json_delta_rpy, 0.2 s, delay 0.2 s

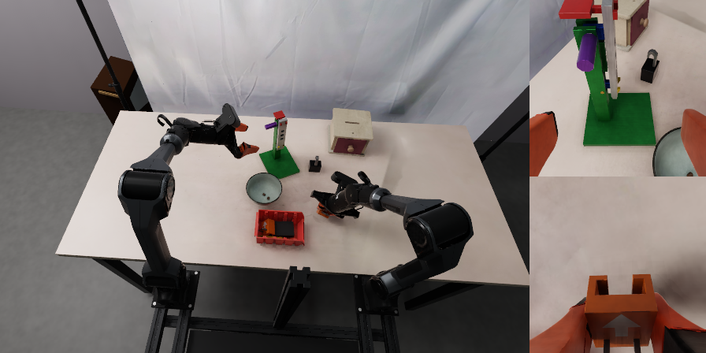R 259 -166 59, 26 20 -94, -31 -91 -28, 39. L 425 100 215, 34 -79 -50, -92 -40 1, 90. Camera -193 48 943, 54 0 -84, 2 -100 2

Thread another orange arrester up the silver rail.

{"right": {"position": {"x": 24.6, "y": 11.3, "z": 0.9}, "rotation": {"roll": -0.8, "pitch": -5.4, "yaw": 3.5}, "grip": 0.00}}
